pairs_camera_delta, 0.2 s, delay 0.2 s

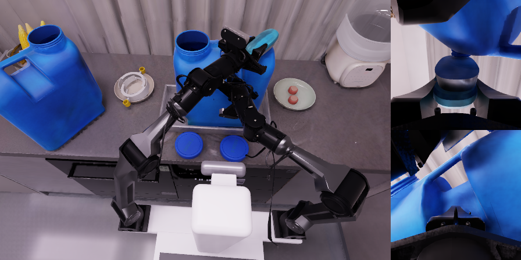R 118 -182 742, -20 -79 58, 85 15 50, 0. L 182 -251 653, 74 -58 34, -67 -62 40, 39. Camera 857, -1 -52 -85

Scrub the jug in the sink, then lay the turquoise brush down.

R: position x=+2 y=+4 z=+12 rotation rx=-1.5 ry=+1.0 rz=+0.6 | L: position x=+4 y=+6 z=-6 rotation rx=+0.0 ry=+0.1 rz=+1.3 grip=-39
